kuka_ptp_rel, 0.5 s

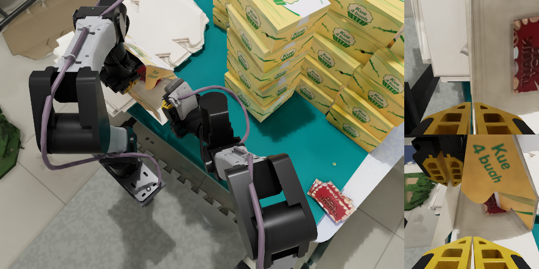R joints 61 113 52 39 -28 -12, 170 245 106, -2 94 -33, 100 3 2, 0. L joints 45 71 46 -65 2 -45, 135 358 96, 3 0 -100, 100 1 3, 1. Camera -65 -103 879, 28 28 -92, 70 -71 0

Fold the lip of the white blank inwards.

R: PTP_REL {A1 2.53, A2 6.47, A3 8.73, A4 0.81, A5 3.10, A6 2.17}
L: GRIP(0.0)
